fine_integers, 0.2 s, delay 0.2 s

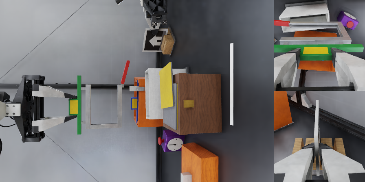R 287 -182 60, 73 66 -19, 67 -74 1, 4. L 168 52 303, 2 0 -100, 0 100 0, 40. Camera -297 11 227, 98 1 -17, -17 0 -98
28743,-18175,6005,-19869,-7731,-16372,395,16777,5168,30262,30,31174,69,3984

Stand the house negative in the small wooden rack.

29105,-18099,5009,-19807,-7629,-16472,0,16801,5168,30280,4,31162,66,0
